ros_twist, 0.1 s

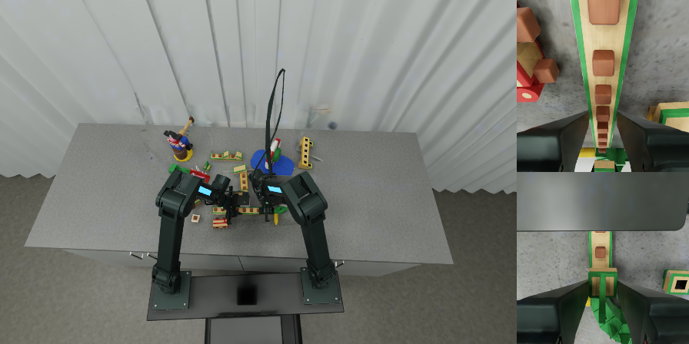R 300 -82 55, 0 1 -100, 100 -5 0, 31. L 304 30 18, -3 -51 -86, 100 -5 -1, 31. Camera -93 -45 1137, 46 -1 -89, -3 -100 -1

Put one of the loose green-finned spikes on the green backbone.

right_twist: {linear: {x: -0.001, y: -0.009, z: 0.020}, angular: {x: -0.10, y: -0.03, z: -0.02}}
right_gripper: {position: 0.016}
left_twist: {linear: {x: 0.000, y: 0.000, z: 0.000}, angular: {x: 0.00, y: 0.00, z: 0.00}}
left_gripper: {position: 0.015}
